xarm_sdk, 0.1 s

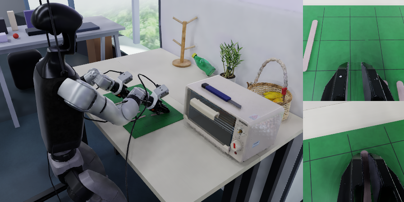R 410 -31 12, 78 -17 -60, -21 -98 0, 8. L 319 124 39, 76 -1 -65, -2 -100 -1, 14. Camera -168 -792 634, 47 72 -52, 84 -54 0
right.set_servo_cartesian([410.0, -31.2, 12.4, 179.6, -52.9, -12.0])
right.set_gripper_position(80)
left.set_servo_cartesian([318.9, 123.9, 39.0, -179.2, -49.7, -1.5])
left.set_gripper_position(151)

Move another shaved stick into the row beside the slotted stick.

right.set_servo_cartesian([408.4, -31.6, 13.2, 178.3, -52.1, -10.5])
right.set_gripper_position(0)
left.set_servo_cartesian([342.3, 146.2, 40.1, -180.2, -48.9, -1.1])
left.set_gripper_position(142)
